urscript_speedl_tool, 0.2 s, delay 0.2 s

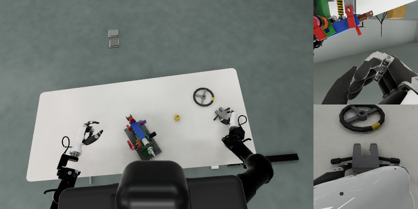R 384 1209 477, -47 59 65, 81 -1 59, 46, tips -36 110 224, -29 173 204, -40 120 159, -60 125 150, -80 130 142. L -299 1015 340, 85 1 53, -53 -4 85, 39, tips 36 117 224, 31 173 207, 41 123 159, 61 128 151, 82 135 145. Camera 1224, -1 91 41, 100 2 0

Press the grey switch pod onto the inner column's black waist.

speedl(in_tool([0.042, -0.012, -0.032, 0.01, -0.02, 0.02]), a=5) # right
rq_move(255) # right
set_thumb([0.000, 0.000, 0.000]) # right
set_index([0.000, 0.000, 0.000]) # right
set_middle([0.000, 0.000, 0.000]) # right
set_ring([0.000, 0.000, 0.000]) # right
set_little([0.000, 0.000, 0.000]) # right
speedl(in_tool([0.000, 0.000, 0.000, 0.00, 0.00, 0.00]), a=5) # left
rq_move(134) # left
set_thumb([0.000, 0.000, 0.000]) # left
set_index([0.000, 0.000, 0.000]) # left
set_middle([0.000, 0.000, 0.000]) # left
set_ring([0.000, 0.000, 0.000]) # left
set_little([0.000, 0.000, 0.000]) # left
